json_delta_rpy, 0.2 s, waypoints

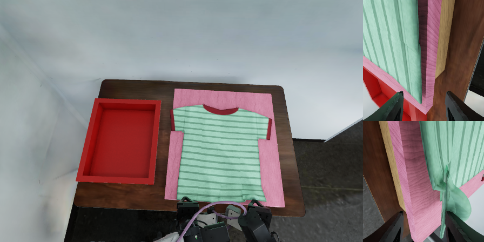R 184 -214 136, 66 -11 -74, 75 -3 67, 39. L 178 16 123, 61 13 -78, -79 -2 -62, 39. Camera 101 24 951, 43 3 -90, 7 -100 0

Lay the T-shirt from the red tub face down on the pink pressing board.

{"right": {"position": {"x": 0.0, "y": 0.1, "z": 0.0}, "rotation": {"roll": 0.0, "pitch": 0.0, "yaw": 0.1}}, "left": {"position": {"x": 8.1, "y": -3.7, "z": 7.2}, "rotation": {"roll": -0.8, "pitch": -3.4, "yaw": 0.5}, "grip": 0.45}}
